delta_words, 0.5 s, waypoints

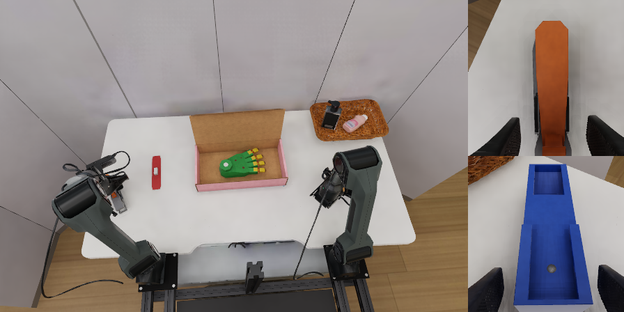R 418 1013 451, 63 56 53, 65 -2 -76, 74. L -486 997 407, -12 97 21, 86 0 52, 52. Camera 1051, -2 88 48, 100 2 0

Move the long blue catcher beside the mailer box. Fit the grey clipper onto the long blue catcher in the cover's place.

R down 10 near 1 cw 1 open 1 L left 3 down 25 away 4 tipaway 0 open 1
